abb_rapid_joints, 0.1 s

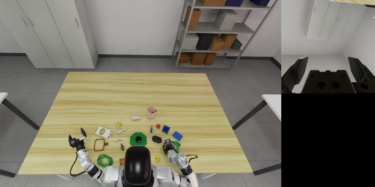R joints 11 -56 -23 -50 102 71 -49, 221 -209 138, 69 1 -72, -18 97 -15, 41. L joints -4 19 57 -21 -37 34 -7, 264 422 233, 86 50 10, -45 83 -33, 84. Camera -130 5 1116, 65 -2 -76, 0 -100 3
T_ROB_R: MoveAbsJ [10.9,-55.9,-22.9,-50.2,102.2,71.2,-48.9], vmax, fine, tool0;
T_ROB_R: g_MoveTo 40.8;
T_ROB_L: MoveAbsJ [-3.9,18.6,57.3,-20.8,-36.5,34.4,-7.5], vmax, fine, tool0;
T_ROB_L: g_MoveTo 84.2;

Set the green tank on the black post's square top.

T_ROB_R: MoveAbsJ [25.4,-52.0,-35.2,-53.8,100.7,72.9,-50.0], vmax, fine, tool0;
T_ROB_R: g_MoveTo 41.2;
